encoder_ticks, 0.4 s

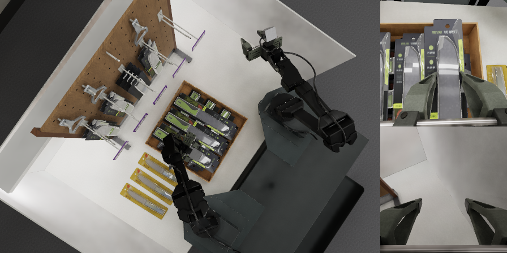R joints -29 -37 60 3 10 3, 288 -433 272, 75 -35 -56, -48 -87 -9, 68. L joints -33 22 24 -18 73 153, 204 89 101, -55 -1 -83, -6 100 3, 38. Camera 251 54 1436, 3 -4 -100, -82 -57 0
1713,1624,2732,2077,2159,2080,68,1677,2303,2319,1838,2879,3792,38

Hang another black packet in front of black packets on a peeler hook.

1713,1624,2732,2077,2159,2080,69,1679,2299,2312,1837,2880,3791,0
